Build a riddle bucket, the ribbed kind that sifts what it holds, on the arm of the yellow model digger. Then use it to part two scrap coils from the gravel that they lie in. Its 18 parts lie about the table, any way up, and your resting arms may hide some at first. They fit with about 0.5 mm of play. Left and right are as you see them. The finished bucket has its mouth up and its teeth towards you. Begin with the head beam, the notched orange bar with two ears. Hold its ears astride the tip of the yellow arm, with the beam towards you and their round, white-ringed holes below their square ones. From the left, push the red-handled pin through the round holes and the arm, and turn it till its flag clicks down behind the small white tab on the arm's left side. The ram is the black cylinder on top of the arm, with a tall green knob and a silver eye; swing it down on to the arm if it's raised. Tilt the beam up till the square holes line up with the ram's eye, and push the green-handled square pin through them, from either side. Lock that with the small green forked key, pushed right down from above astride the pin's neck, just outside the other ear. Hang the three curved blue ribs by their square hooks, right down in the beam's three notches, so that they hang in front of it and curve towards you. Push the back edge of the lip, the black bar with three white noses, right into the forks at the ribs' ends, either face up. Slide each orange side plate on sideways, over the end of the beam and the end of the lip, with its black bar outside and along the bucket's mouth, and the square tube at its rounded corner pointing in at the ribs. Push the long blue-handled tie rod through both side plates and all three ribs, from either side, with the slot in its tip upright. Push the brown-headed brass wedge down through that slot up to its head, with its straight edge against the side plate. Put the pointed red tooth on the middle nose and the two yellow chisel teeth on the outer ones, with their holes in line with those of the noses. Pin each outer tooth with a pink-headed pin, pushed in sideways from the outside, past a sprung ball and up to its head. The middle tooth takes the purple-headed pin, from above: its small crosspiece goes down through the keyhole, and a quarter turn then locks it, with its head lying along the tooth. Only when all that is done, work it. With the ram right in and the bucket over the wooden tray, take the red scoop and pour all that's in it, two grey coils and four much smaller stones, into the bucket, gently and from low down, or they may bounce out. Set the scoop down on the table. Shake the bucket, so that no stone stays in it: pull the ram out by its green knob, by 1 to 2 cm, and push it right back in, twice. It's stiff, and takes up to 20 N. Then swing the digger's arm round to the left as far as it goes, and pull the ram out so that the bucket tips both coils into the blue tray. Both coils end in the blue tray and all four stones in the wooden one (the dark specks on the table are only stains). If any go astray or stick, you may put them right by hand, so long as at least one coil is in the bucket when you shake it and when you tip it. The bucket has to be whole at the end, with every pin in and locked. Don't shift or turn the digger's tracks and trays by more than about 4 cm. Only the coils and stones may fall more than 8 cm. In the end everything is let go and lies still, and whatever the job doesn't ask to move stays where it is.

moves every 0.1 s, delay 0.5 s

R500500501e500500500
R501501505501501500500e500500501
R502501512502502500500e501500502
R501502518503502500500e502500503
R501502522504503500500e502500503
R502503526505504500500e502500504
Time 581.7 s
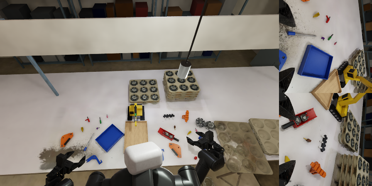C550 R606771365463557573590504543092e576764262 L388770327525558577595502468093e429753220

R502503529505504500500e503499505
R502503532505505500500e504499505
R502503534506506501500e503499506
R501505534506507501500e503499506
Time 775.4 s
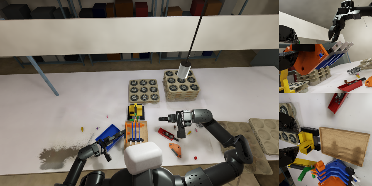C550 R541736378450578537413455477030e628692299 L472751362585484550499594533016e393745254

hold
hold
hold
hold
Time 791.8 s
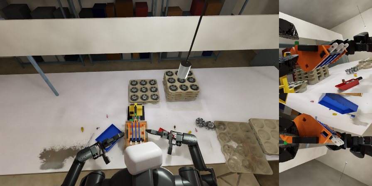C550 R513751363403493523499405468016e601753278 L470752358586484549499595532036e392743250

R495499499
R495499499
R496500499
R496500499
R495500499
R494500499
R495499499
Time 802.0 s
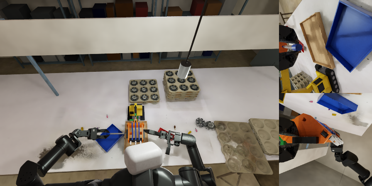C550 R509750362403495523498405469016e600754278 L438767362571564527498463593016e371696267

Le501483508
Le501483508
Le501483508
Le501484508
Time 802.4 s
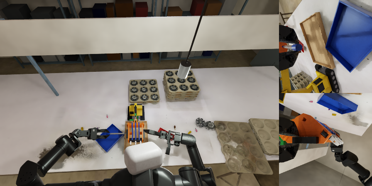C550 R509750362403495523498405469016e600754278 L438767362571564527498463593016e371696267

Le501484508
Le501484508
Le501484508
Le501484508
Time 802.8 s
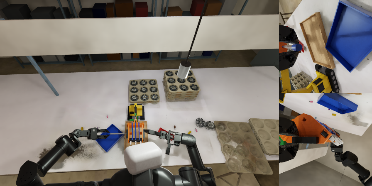C550 R509750362403495523498405469016e600754278 L438767362571564527498463593016e371696267

Le501484508
Le501484508
Le501484508
Le501484508
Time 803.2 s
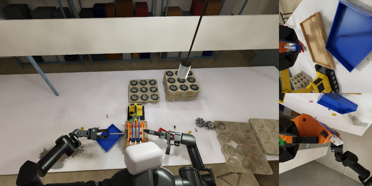C550 R509750362403495523498405469016e600754278 L438767362571565527498463593016e371696267

Le501484508
Le501484508
Le501484508
Le501484508
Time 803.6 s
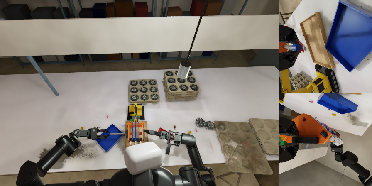C550 R509750362403495523498405469016e600754278 L438767362571565527498463593016e371696267

Le501484508
L503500501
L505500501
L506499500
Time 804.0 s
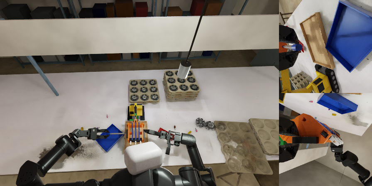C550 R509750362403495523498405469016e600754278 L438767362571565527498463593016e371696267

L505499500
L505500501
L505500501
L505500500
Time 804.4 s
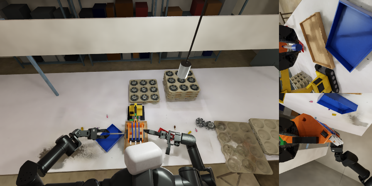C550 R509750362403495523498405469016e600754278 L438767362571565528498463593016e371696267

L505500500
L504500501
L505500501
L505500501
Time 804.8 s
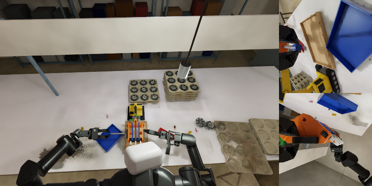C550 R509750362403495523498405469016e600754278 L440767362571565528498463593016e371696267

L505499500
L504499500
L504499501
L503499501
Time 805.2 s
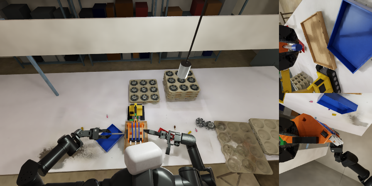C550 R509750362403495523498405469016e600754278 L441767362571564527498463593016e371696267

L502499501
hold
hold
L506500501
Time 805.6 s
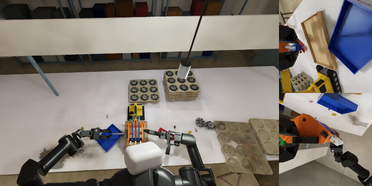C550 R509750362403495523498405469016e600754278 L443767362571564527498463593016e371696268

L511500501
L513499500
L513499500
L508499500
L508499500
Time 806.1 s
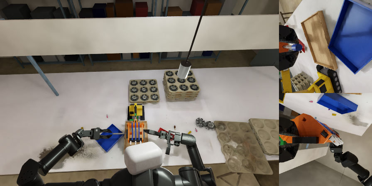C550 R509750362403495523498405469016e600754278 L443767362571564528498463593016e371696268

L508500500
L509499500
L508499500
L508499500500501499490
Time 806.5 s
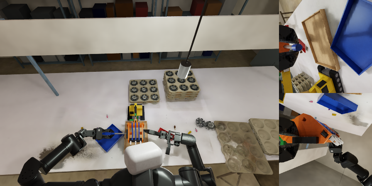C550 R509750362403495523498405469016e600754278 L448767362571565528498463593016e371696269

L508499500
L507500500
L507500499
L506500499
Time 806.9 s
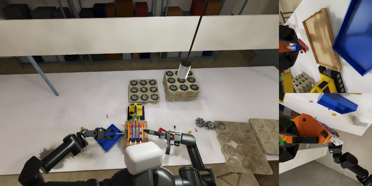C550 R509750362403495523498405469016e600754278 L451767362571565528498463593016e371696270

L506500499
L505500499
L505500499
L505500500
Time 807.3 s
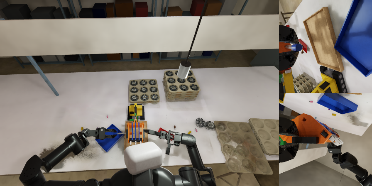C550 R509750362403495523498405469016e600754278 L453766363572564527499462593016e371696272

L504500500
L504499500
L504499499
L505499500
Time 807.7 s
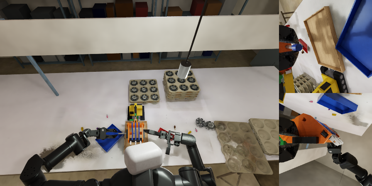C550 R509750362403495523498405469016e600754278 L455766363572564527498462593016e372696272

L505499500
L505499500
L505499500
L505499500
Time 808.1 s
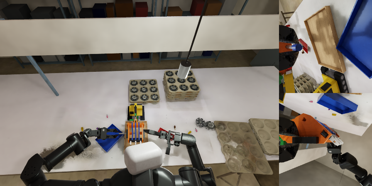C550 R509750362403495523498405469016e600754278 L456767363572564527498463593016e372696273

L503499500
hold
hold
hold
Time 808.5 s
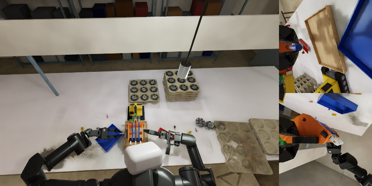C550 R509750362403495523498405469016e600754278 L457766363572564527498463593016e372696273

L506499499
L511498499
L514498499
L514499499
L514499499
L513499499
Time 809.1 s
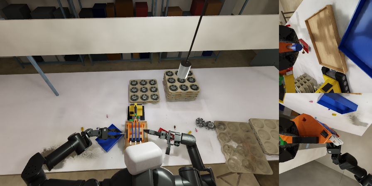C550 R509750362403495523498405469016e600754278 L458766363572564527498463593016e372696274

L509499499
L508499499
L510499499
L510499499
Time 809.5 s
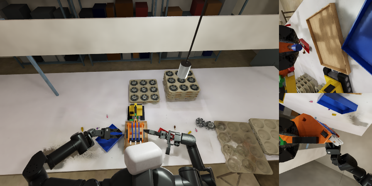C550 R509750362403495523498405469016e600754278 L463766363572564527498463593016e372696276

L509499499
L508499499
L508499499
L507499499
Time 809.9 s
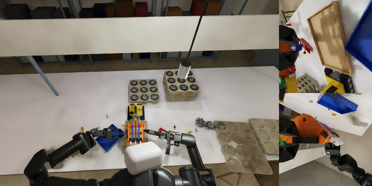C550 R509750362403495523498405469016e600754278 L467766363572564527498463593016e373697278

L507499499
L506499499
L506499499
L506499499
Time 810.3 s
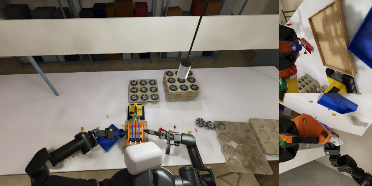C550 R509750362403495523498405469016e600754278 L470766363572564527498463593016e373697280

L506499499
L505499499
L504499499
L504499499
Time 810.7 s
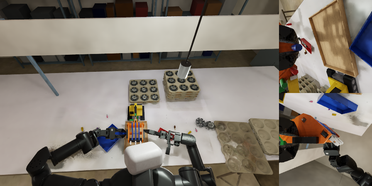C550 R509750362403495523498405469016e600754278 L472766363572564527498463593016e374697281

L505499499
L505499499
L505499499
L505499499
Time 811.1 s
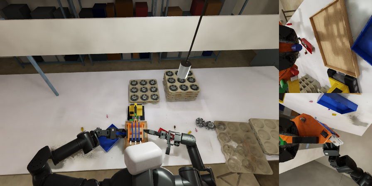C550 R509750362403495523498405469016e600754278 L473766363572564527498463593016e374697282

L506499499
L505499499
L503499499
L502499500
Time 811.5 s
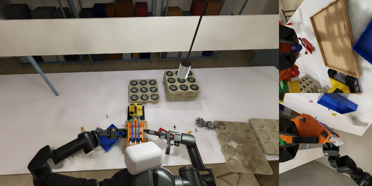C550 R509750362403495523498405469016e600754278 L475766363572564527498463593016e374697283

L502500500
L502500499
L502499499
hold
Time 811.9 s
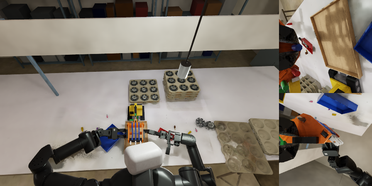C550 R509750362403495523498405469016e600754278 L476766363572564527498463593016e375697284

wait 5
L501499499500501499521
L501499499500501499521
L500500500500501500519
L498502501500500500508
L498502502
L498502501
L498502501
L498502501
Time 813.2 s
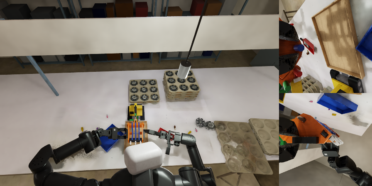C550 R509750362403495523498405469016e600754278 L477765362573563526499463593031e375697284

L498502501
L498502501
L498502501
L498502500
